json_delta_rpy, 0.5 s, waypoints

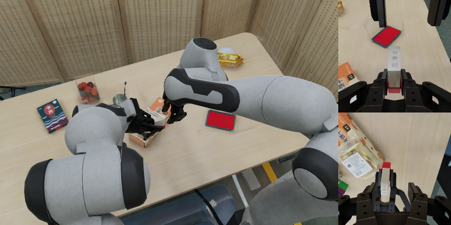R 405 -20 268, -3 34 -94, -100 -6 1, 45. L 417 20 187, 1 -79 -62, -100 -2 1, 17. Camera -148 153 1219, 50 -16 -85, -31 -95 0

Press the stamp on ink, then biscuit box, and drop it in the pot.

{"right": {"position": {"x": 1.3, "y": 4.8, "z": 3.8}, "rotation": {"roll": 0.2, "pitch": -1.1, "yaw": -1.5}, "grip": 0.53}, "left": {"position": {"x": -12.6, "y": 5.7, "z": -1.0}, "rotation": {"roll": 2.1, "pitch": -0.7, "yaw": 1.4}, "grip": 0.00}}
